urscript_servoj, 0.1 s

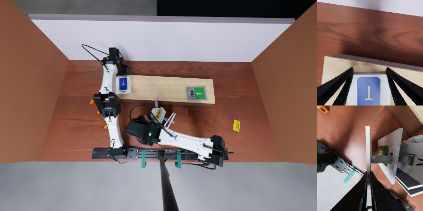R joints 75 100 91 -70 8 34, 120 92 178, 19 15 -97, 64 -77 0, 7. L joints 7 140 134 -63 0 -3, 556 295 112, 36 3 -93, 12 -99 1, 70. Camera 23 32 896, 34 -1 -94, 1 -100 1
servoj([1.3108, 1.7370, 1.5859, -1.2197, 0.1457, 0.5974]) # right
rq_move(238) # right
servoj([0.1209, 2.4434, 2.3369, -1.1064, -0.0033, -0.0472]) # left
rq_move(75) # left

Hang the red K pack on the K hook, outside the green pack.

servoj([1.2962, 1.7150, 1.5589, -1.2095, 0.1457, 0.5606]) # right
rq_move(255) # right
rq_move(73) # left
